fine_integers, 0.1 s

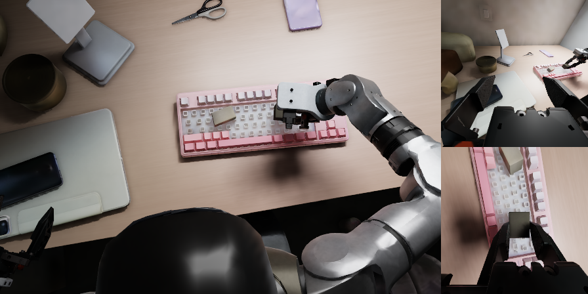R 286 -193 56, 21 47 -86, 96 -24 10, 30. L 164 273 198, 88 -40 -25, -39 -92 11, 82. Camera 86 -22 735, 22 -4 -98, -17 -99 0
28592,-19320,5646,-21943,-17597,-6920,2978,16354,27273,19784,22228,-3548,16859,8220

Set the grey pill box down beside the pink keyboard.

28895,-19068,7035,-21891,-17540,-7192,2331,16350,27273,19788,22230,-3551,16859,8220
